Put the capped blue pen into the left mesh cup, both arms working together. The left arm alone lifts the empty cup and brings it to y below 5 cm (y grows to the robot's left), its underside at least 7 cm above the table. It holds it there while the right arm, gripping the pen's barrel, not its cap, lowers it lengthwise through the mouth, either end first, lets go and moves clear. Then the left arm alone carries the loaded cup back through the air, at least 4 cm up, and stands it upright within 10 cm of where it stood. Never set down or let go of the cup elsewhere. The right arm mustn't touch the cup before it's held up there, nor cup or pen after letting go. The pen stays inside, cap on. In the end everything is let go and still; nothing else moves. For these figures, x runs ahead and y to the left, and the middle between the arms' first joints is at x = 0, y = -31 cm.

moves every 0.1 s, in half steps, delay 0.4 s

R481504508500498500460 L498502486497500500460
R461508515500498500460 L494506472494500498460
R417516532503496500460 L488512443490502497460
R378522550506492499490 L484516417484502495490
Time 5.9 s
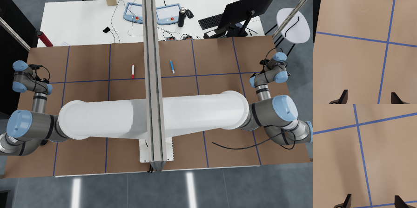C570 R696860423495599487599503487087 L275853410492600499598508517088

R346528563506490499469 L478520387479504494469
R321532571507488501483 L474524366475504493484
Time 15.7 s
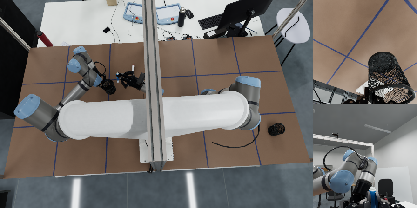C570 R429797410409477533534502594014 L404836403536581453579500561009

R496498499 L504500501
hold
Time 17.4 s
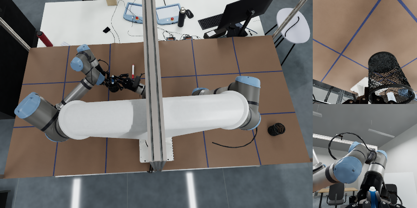C570 R422809411409473531532500595014 L408835405537581454578500562009

R496532499500500500536
R505512496500500500536
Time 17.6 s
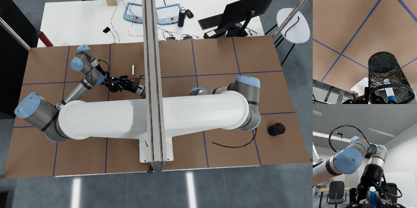C570 R421817411409473531532500595014 L408835405537581454578500562009

R516500492500500500536
R539484485500500500528
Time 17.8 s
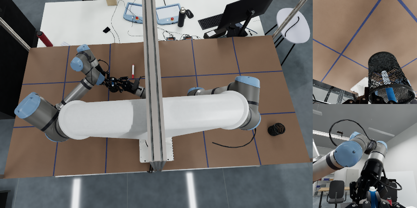C570 R420820411409473531532500595014 L408835405537581454578500562009

R560472478500500500514
R589458470500500500538
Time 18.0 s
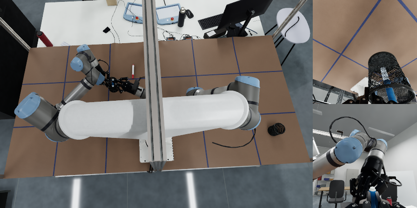C570 R420822411409473531532500595022 L408835405537581454578500562009

R611444462500500500538
R620440459500500500537
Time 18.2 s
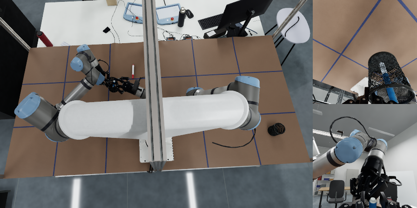C570 R420822411409473531532500595042 L408835405537581454578500562009

R621438457500500500537
R604448464500500500525 L480504490500504500492
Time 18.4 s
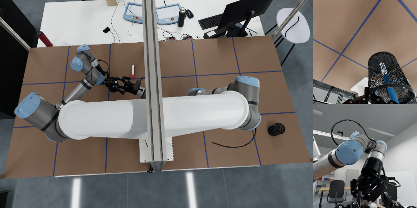C570 R424820410409472531532500595050 L408835405537581454578500562009

R586456470500500500511 L462508478
R559472480 L420516453500510500492
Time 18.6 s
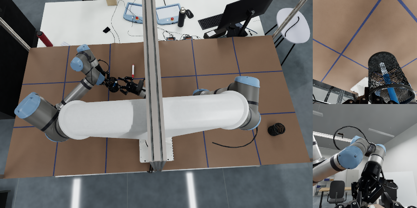C570 R431816408409472531532500595062 L408835405537581454578500562009

R535482487 L385522434500514500492
R519492492 L354528415500518500492
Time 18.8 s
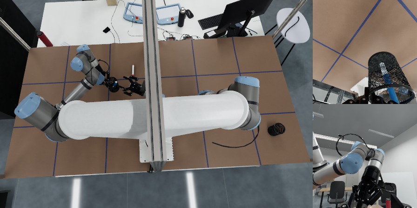C570 R436814406409472530532500595082 L408835405537581454578500562009

R511498496 L331532402500520500492
R505500496 L319536393500522500492
